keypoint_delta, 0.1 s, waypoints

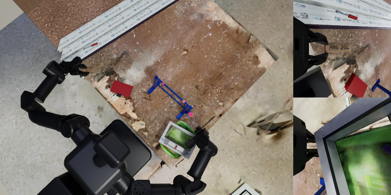R 413 1473 32, 26 94 22, -65 0 76, 9. L -468 1471 495, 46 87 20, 40 0 -91, 35. Camera 1492, 0 98 18, 100 0 0

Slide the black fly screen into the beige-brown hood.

R501500502494501505505501492 L499500502490498531518498468
